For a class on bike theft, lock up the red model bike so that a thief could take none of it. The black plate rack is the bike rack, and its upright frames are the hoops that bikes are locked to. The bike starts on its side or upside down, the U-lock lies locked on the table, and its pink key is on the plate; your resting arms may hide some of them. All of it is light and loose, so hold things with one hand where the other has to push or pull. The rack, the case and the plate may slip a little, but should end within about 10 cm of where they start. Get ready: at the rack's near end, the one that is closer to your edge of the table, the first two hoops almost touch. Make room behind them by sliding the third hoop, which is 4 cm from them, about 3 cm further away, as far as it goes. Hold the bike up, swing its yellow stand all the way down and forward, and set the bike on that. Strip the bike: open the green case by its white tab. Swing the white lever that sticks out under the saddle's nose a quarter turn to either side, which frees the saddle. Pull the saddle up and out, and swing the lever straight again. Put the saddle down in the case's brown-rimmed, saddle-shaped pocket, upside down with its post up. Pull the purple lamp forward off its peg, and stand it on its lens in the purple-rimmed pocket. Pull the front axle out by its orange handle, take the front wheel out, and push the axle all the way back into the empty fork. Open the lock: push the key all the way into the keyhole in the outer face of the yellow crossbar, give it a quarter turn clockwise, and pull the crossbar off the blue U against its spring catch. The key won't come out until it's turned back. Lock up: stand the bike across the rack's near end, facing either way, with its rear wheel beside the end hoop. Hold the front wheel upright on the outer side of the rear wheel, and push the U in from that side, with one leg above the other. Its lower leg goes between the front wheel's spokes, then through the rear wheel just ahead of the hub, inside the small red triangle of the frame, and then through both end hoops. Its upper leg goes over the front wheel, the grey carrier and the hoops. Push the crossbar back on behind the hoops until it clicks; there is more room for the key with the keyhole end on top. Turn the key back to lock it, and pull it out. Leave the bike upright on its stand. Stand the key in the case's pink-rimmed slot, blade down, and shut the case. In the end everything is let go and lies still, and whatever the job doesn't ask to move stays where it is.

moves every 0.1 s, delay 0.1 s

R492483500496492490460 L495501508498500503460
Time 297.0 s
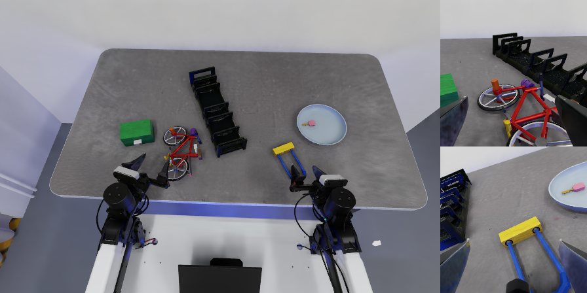C563 R566687328476529593593535513083 L444679332531518593595492470083

R484467499493483480460 L491503516496501506460
R477459504493476475460 L489500520498502506460
R476466508492474474460 L489497521500504506460
R474475513491473474473 L486502521500504506464
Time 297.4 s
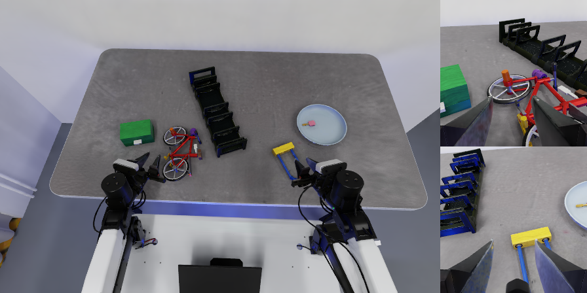C563 R559673330465547581593513534020 L439684339529529591596496471020

R473477515492473475490 L484505522500504505480
R470484519492471477500 L482509521500504504500
R469488522493470479500 L480510520501504504500
R466496524493469480500 L478515516501504504500
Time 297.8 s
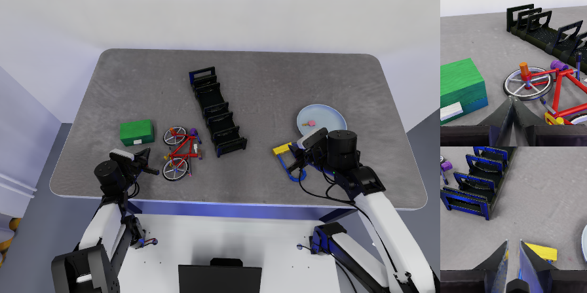C563 R550665338457564563580494560008 L433689345529534589595498469000

R463500525493468482500 L477518514501504503500
R461509526493467483500 L477522511502504502500
R459514525493466485500 L476524508502504501500
R457523522493465487500 L476526503503503501500
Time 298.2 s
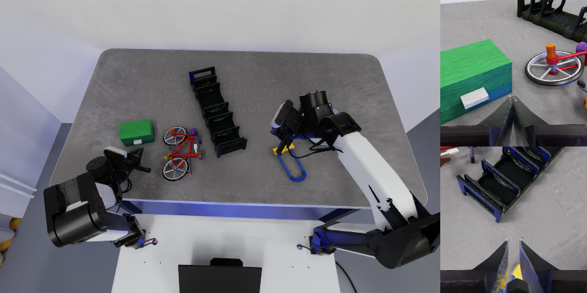C563 R536665350453580538547486587008 L423700350531538587595498468000

R456529520493464489500 L477528499504503501500
R455537516492463490500 L488515499504503501500
R455542513492463492500 L498502500503503501500
R457548507491465494500 L502498500
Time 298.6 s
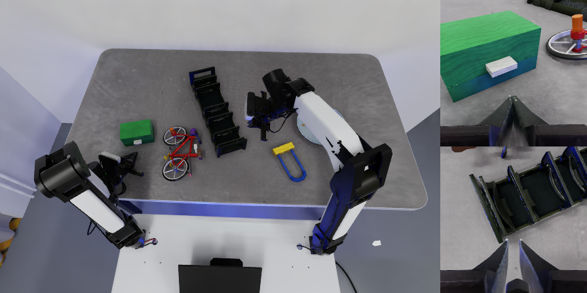C563 R519676361455589510502490599008 L415708351532536588594499466000

R459552502490466495500 L502500498
R475534496493478497500 L503501498
R492515491495490499500 L503502498
R500500495497497500500 L502502498
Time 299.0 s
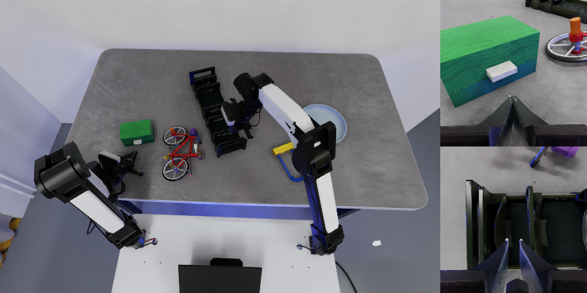C563 R506692364461591489468498595008 L415708351532535588594500465000

R499501497 L502501499
R499504495497500500500
R500506495496500500500
R499504497
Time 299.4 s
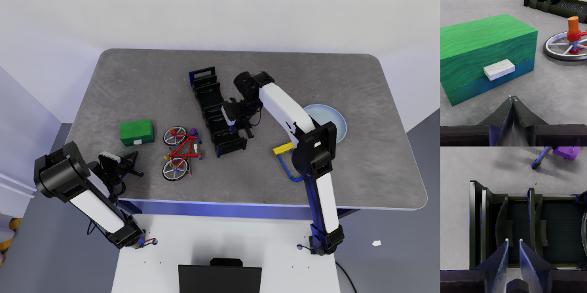C563 R506691364461591488467499594008 L416708351533535588594500465000

R499501498
hold
hold
hold
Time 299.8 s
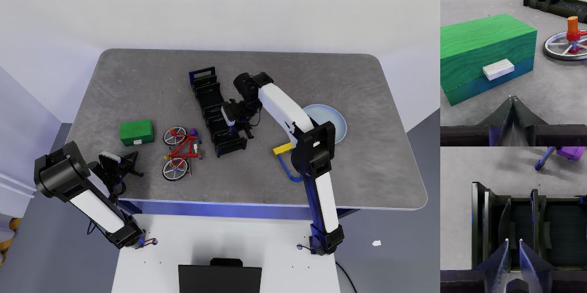C563 R506692363461591486467500594008 L416708351533535587594499465000

R497507499 L500501510
R493514497500499501500 L501502520
R490518497 L497501524
R489517497 L494500523
R493511499 L494500514
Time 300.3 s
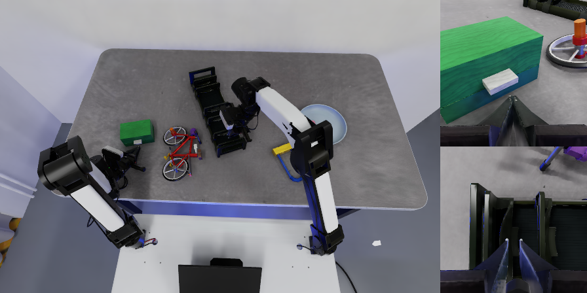C563 R504697362460591485466500594008 L417709358534535587593500463000

R496505500 L496500505
L497500501
L497500501
L497500501
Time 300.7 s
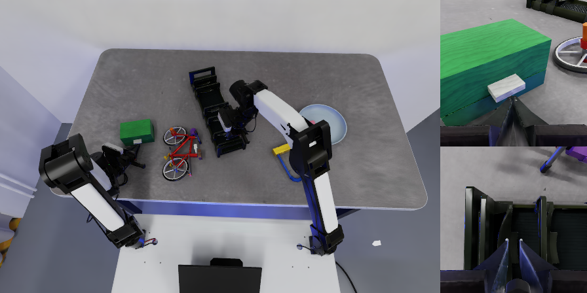C563 R503698362460591486466500594008 L416709359534535587593500464000

L497500501
L498500501
hold
hold
hold
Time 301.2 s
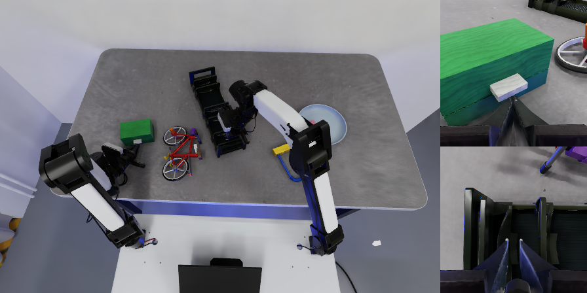C563 R503698362460591486466500594008 L416709359533536587593499464000

hold
R500500500500499500540 L499488502499500501500
R500500500500499500540 L499476504498500501500
R499499503501499500540 L500472507496500501500
R500501503499500499526 L500476508494500501500
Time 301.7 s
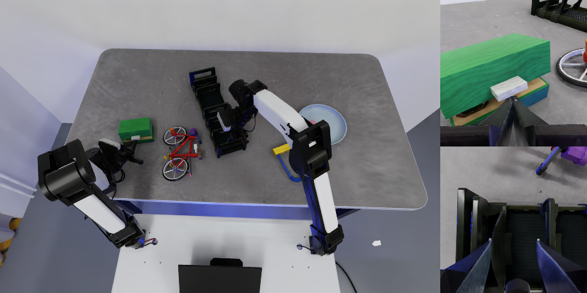C563 R502698363459590487466498594053 L415700361532537587594500465000

R500502503499500499513 L499480512494501501500
R501503503 L498482515494501501500
R500503505 L497484519494501501500
R499503507 L496485522494500501500
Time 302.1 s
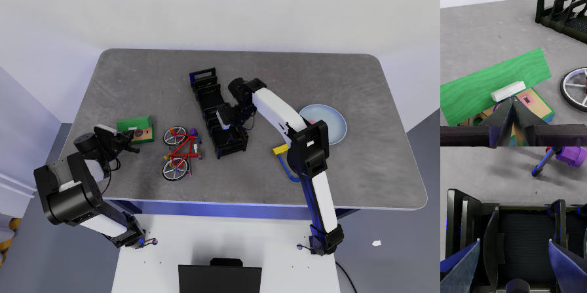C563 R501697364459590486466499594063 L414693367532542585594500465000

R500504507 L496490524495500501500
R501504506 L495493526495500501500
R502504505 L495498528495500502500
R502504505 L494501529495500502500
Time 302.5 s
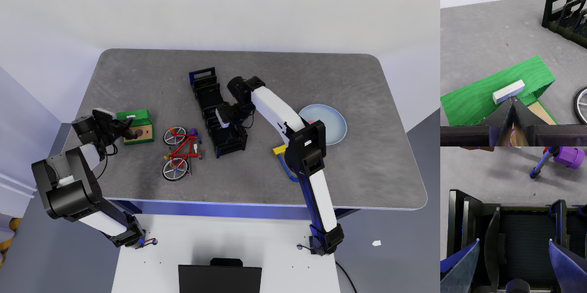C563 R501697364459590485466500594064 L412689377531548582594499465000

R502504505 L497502517497501501500
R502504505 L499502505
R502504504 L498497493
R502504504 L496492486
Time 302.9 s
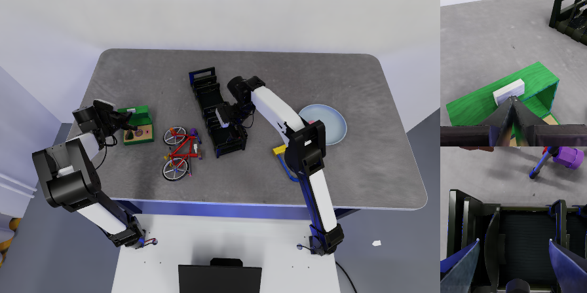C563 R500697365459590485466500594064 L411689382530551581594499465000

R502503503 L495489481
R502503503 L496490481
R502503503 L499495488
R502503502 L503499495
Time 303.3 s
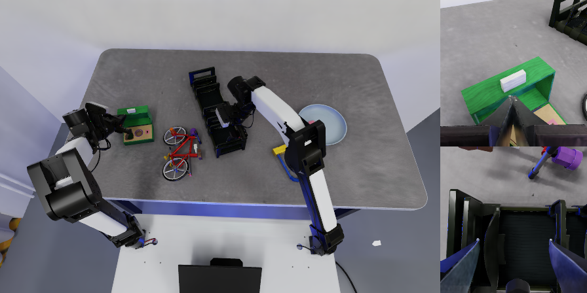C563 R500697365458590485466500594064 L407684376529551581594500466000

R502503502 L504501498
R502503502 L503500499
R502502502 L503500499
R502502501 L503500499
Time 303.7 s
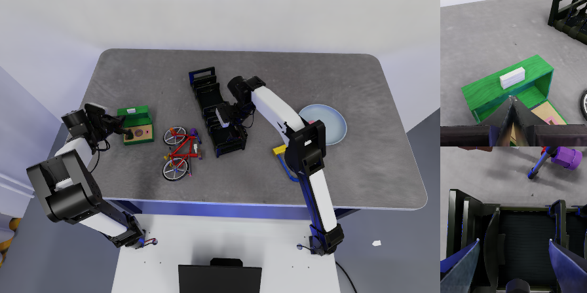C563 R500697365458590485466499594064 L408685376530551580594500466000

R502502501 L502500499
R502503501
R502503501
R502502501
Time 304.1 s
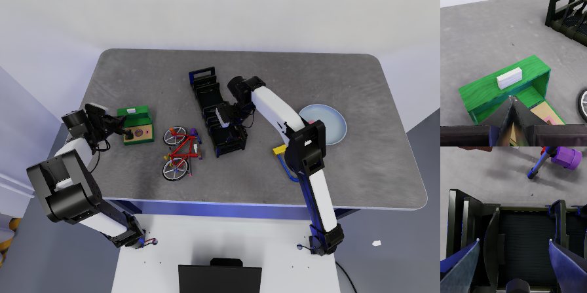C563 R500697365458590485466499594064 L408685376531551580593499464000

R502502501
R502503501
R502502501
R502502501500500498460 L516505494489502506521
R502503501500500498460 L533510487478504512521
R507480500498500501472 L540513483473506516514
R511457501499500503491 L538517480471505517500
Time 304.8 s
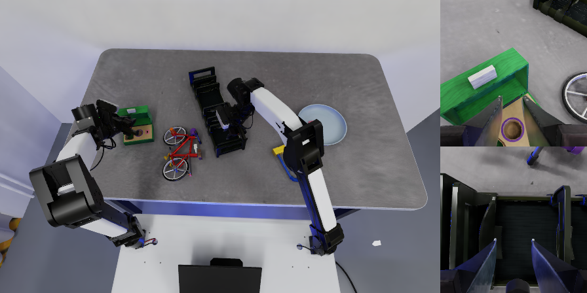C563 R502700367462592487466499594027 L417686373530566569591502459020

R510458490497502507500 L536517479470505517500
R506467477494503511500 L536515479471505517500
R497470468493504517500 L536515479471504517500
R493470467494506520500 L536515479471504517500
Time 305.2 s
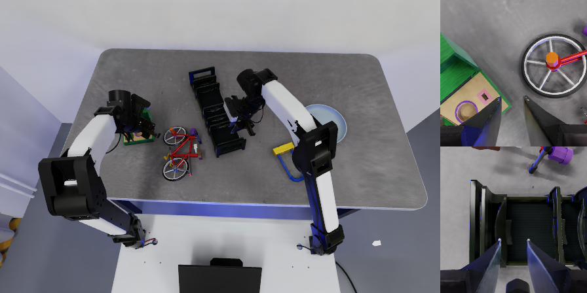C563 R507687362452587485469499595022 L436692365515593534585505447020

R492468465494507523500 L535514478471504517500
R491466463494508525500 L535512477471504518500
R492464461493509526500 L535511478471504518500
R492462460493509526500 L535511477471504518500
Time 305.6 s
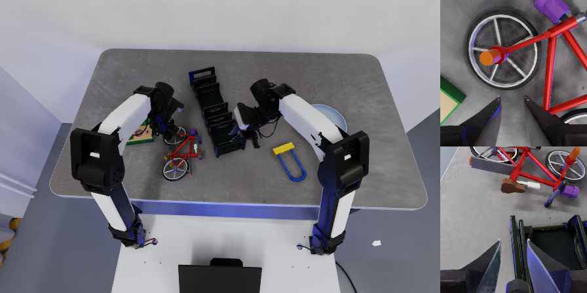C563 R506678347430570487480498598022 L452697359496600498578502438020

R493472476495505518500 L518506483482502512500
R494482492498501509500 L502501489492499507500
R496492497498500503500 L494497498499498503500
R498494496498500502500 L496499500
